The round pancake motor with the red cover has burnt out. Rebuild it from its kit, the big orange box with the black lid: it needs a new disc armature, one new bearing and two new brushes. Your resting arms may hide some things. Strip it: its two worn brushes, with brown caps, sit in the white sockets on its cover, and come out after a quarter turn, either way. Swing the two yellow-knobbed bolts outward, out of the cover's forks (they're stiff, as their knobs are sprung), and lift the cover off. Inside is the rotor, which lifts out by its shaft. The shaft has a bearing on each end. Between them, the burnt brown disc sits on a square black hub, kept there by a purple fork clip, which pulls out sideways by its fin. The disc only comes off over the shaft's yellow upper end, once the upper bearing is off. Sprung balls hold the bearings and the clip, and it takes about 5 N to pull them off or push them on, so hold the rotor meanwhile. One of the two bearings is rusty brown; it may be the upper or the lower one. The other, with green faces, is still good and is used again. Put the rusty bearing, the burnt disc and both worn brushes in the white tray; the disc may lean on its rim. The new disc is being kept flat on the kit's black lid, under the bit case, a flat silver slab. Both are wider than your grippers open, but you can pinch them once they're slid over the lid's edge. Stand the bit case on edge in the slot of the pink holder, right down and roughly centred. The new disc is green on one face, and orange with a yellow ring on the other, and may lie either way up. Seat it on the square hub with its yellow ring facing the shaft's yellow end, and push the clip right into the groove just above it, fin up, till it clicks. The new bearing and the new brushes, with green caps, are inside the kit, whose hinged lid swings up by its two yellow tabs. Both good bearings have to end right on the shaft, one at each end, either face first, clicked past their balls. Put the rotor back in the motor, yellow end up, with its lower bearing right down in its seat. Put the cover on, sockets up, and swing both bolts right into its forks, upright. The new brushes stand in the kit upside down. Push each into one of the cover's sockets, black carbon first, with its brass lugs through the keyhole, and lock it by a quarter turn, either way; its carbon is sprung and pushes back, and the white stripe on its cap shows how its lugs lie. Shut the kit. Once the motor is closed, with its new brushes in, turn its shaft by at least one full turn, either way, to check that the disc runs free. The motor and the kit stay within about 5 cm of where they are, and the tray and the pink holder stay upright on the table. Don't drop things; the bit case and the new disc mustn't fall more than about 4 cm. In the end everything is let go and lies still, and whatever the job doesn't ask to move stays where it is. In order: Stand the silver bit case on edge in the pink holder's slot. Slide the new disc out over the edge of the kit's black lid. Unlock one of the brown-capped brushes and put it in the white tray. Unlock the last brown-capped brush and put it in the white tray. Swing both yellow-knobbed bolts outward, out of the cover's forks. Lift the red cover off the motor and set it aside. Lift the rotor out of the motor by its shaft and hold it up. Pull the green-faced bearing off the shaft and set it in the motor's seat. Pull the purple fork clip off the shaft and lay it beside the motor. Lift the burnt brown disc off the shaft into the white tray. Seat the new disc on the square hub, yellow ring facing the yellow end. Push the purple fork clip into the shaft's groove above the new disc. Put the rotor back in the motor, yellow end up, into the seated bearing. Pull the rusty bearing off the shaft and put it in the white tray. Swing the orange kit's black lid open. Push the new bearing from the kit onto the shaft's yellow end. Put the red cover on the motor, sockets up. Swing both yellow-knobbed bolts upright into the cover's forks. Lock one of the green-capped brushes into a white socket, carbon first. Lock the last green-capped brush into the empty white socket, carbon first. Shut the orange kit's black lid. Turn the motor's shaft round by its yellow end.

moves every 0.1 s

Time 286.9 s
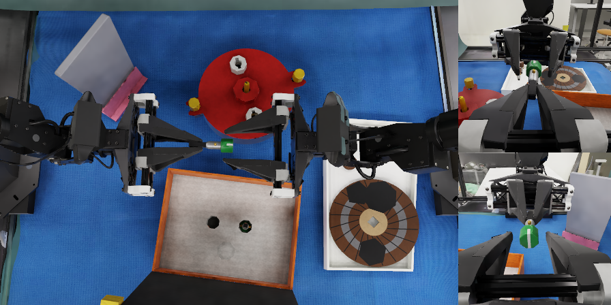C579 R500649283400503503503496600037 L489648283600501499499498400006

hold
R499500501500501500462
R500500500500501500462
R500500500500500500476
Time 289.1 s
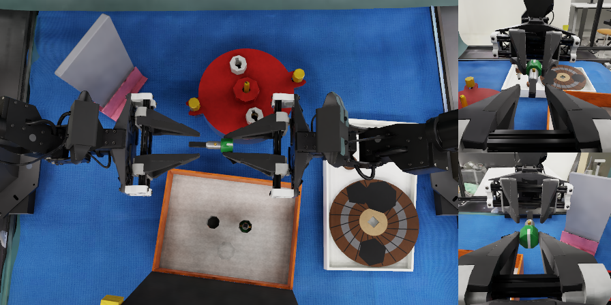C579 R500649284400503504504496600019 L487647283600501499499498400027

R497517501494500488490 L480501497500500503500
R493534503488499477490 L488506495500501507500
R490538511484502471490 L504511490500503515500
R489534521485507469490 L514513485500505520500
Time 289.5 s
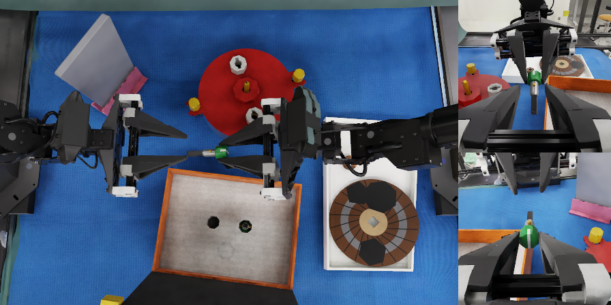C579 R497659284404529501504510599019 L484650282599513499499498400027

R485521532485512471490 L521512482500505523500
R482511538485515473490 L523511481499505524500
R481497543485517476490 L523512480499505526500
R481487545485518478490 L523513480500504527500
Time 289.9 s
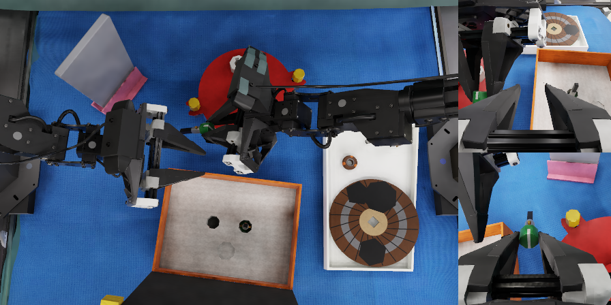C579 R491661295420559508526524593019 L490655276590544494495497400027

R487482543484519479490 L522513480500504527500
R493480541484519479490 L522512478500504528500
R504484536485520477490 L521511478501503528500
R513488534485521475490 L520510478502502529500
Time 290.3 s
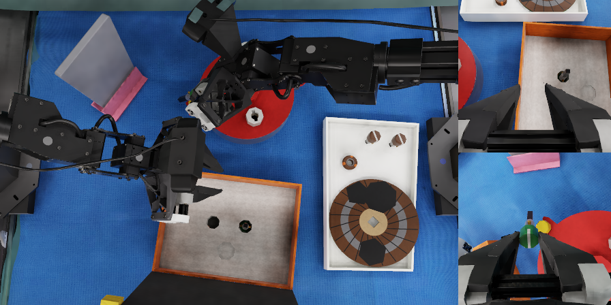C579 R489656307441580510555530578019 L496661270568573492493496400027

R521493532487522474490 L518509477503502529500
R525493531488522475490 L518508476503502529500
R527492532489523475490 L517507475503501529500
R527489532490525476490 L517506476503501529500
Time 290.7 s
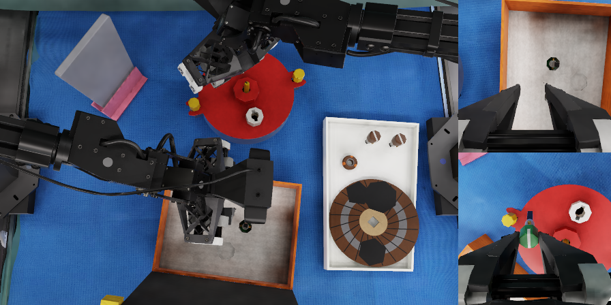C579 R496654316472596508582519554019 L501666263536593495493498400027

R527485532490525477490 L516506475504501529500
R526482531490524478490 L515505475504500529500
R520492524492518484490 L511511479503500523500
R514501515495511490490 L507516483502500516500
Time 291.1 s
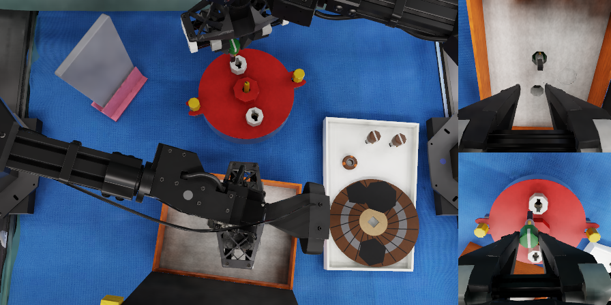C579 R503651325497600501595502530019 L504671256503600500493500400027

R508508508498506496490 L506516491501500507500
R504511503 L504515494
R503507502 L505505496
R504504501 L504499496
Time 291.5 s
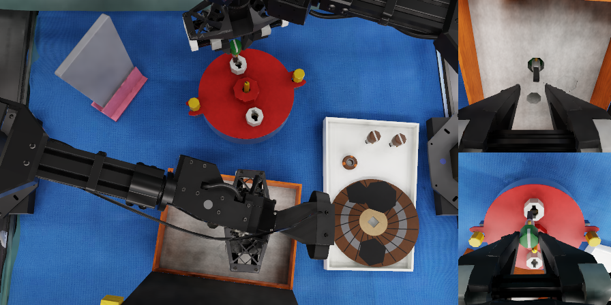C579 R503655326499600500596501528019 L505677255498600501493500400027

R505499501 L502497496
R505499501 L502496497
R504498502 L501497497
R505498502 L501497497
R504498501 L501497497
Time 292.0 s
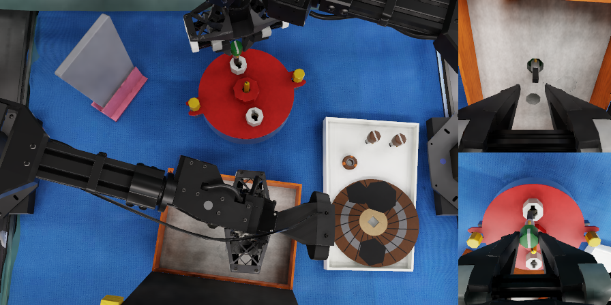C579 R503656325499600500596501527019 L505677255499600500493500400027

R503496501 L501497497
R502496501 L502497499
R501496501 L501497500
R501496501 L502497500
R501496501 L502497500
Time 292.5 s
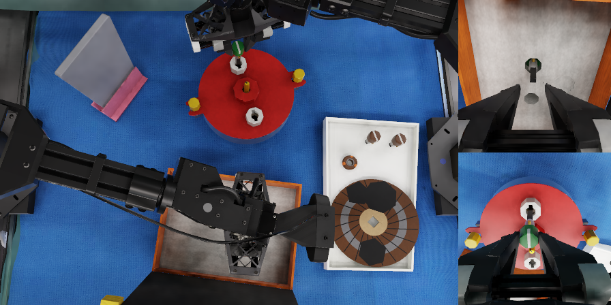C579 R504656326500600499596500527019 L505677254499600500493500400027

R500496501 L502497500
L501497501
L500498500
L501499500
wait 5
R501499499
R503499500
R503502500
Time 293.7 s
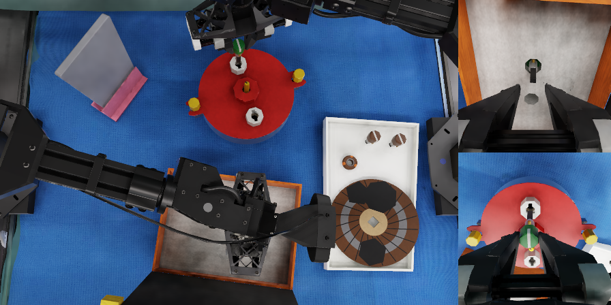C579 R504654326499600500596501527019 L506676254499600500493500400027

R502508500
R501511500
R501510500
R501511499
